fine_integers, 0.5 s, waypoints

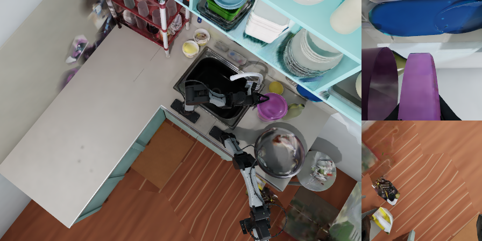R -344 -541 194, -32 -36 -88, -74 67 0, 98. L 291 -207 223, 64 -77 0, 0 0 100, 22. Camera -307 -30 1656, 14 10 -98, 58 -81 0
-34384,-54138,19352,10878,-24379,2851,9812,29073,-20724,22276,14987,5381,5417,2233

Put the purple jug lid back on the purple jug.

-34364,-54145,19363,10898,-24375,2855,9820,31137,-20127,19761,15300,4841,4702,1158
